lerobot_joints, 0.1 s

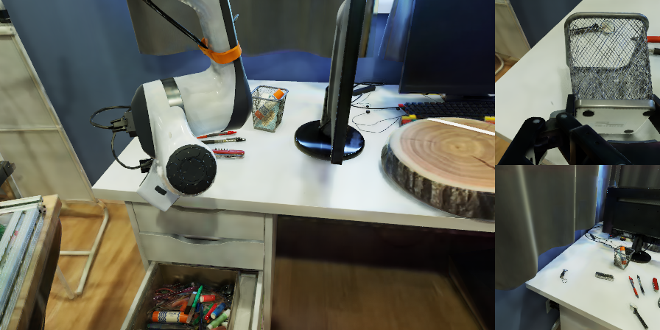R joints 14 38 9 -138 105 126 7, 328 345 54, -8 87 -49, 100 6 -4, 72. Camera 332 -324 478, 21 80 -56, 96 -27 -2
{"j1.pos": 14.4, "j2.pos": 37.6, "j3.pos": 9.4, "j4.pos": -137.6, "j5.pos": 104.8, "j6.pos": 126.0, "j7.pos": 7.4, "grip.pos": 82}

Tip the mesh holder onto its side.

{"j1.pos": 13.8, "j2.pos": 39.8, "j3.pos": 8.8, "j4.pos": -134.6, "j5.pos": 103.7, "j6.pos": 124.2, "j7.pos": 6.1, "grip.pos": 37}
